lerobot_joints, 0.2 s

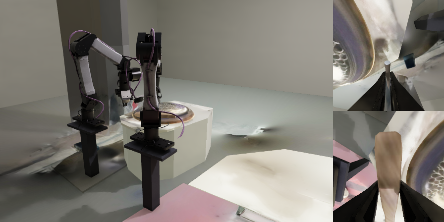R joints 36 82 49 -57 -6 -80, 171 -76 89, -5 8 -100, 90 44 -1, 40. L joints -15 84 50 -55 -6 109, 231 178 85, 6 10 -99, -84 55 1, 8. Camera -694 -806 455, 77 56 -30, 59 -81 0
{"right_j1.pos": 35.6, "right_j2.pos": 81.8, "right_j3.pos": 49.3, "right_j4.pos": -57.2, "right_j5.pos": -5.8, "right_j6.pos": -80.3, "right_grip.pos": 44, "left_j1.pos": -14.6, "left_j2.pos": 83.6, "left_j3.pos": 49.7, "left_j4.pos": -54.6, "left_j5.pos": -6.3, "left_j6.pos": 108.9, "left_grip.pos": 9}

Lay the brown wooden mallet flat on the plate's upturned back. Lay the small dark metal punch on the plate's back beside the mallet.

{"right_j1.pos": 32.7, "right_j2.pos": 86.9, "right_j3.pos": 53.9, "right_j4.pos": -56.5, "right_j5.pos": -5.8, "right_j6.pos": -78.6, "right_grip.pos": 0, "left_j1.pos": -14.6, "left_j2.pos": 83.6, "left_j3.pos": 49.7, "left_j4.pos": -54.6, "left_j5.pos": -6.3, "left_j6.pos": 108.9, "left_grip.pos": 0}
